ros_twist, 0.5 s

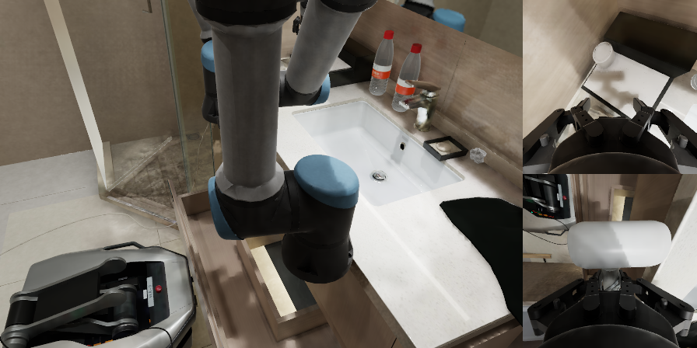R -36 -65 654, 8 -29 -95, 99 9 6, 33. L 375 430 766, 26 36 -90, 52 -83 -18, 85. Camera -293 -744 1270, 29 71 -64, 93 -37 0

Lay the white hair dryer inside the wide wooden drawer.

right_twist: {linear: {x: -0.104, y: -0.058, z: -0.248}, angular: {x: 0.00, y: 0.01, z: 0.26}}
right_gripper: {position: 0.000}
left_twist: {linear: {x: 0.054, y: 0.077, z: 0.029}, angular: {x: 0.12, y: -0.60, z: 0.14}}
left_gripper: {position: 0.085}
